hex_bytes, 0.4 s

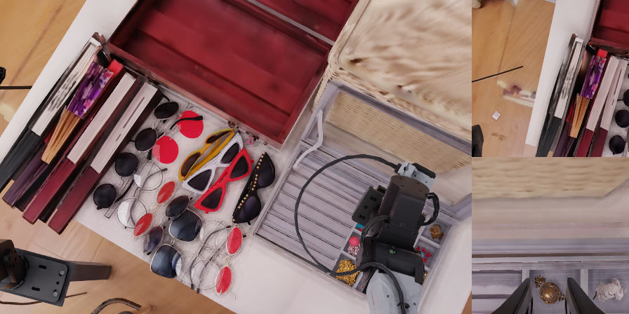R 269 1031 132, 24 83 50, 88 2 -47, 25. L -378 775 285, 14 86 50, 96 0 -26, 98. Camera 1093, 0 98 20, 100 0 0

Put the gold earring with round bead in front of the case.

7D28068227F07D77ECC12800800800800800800000
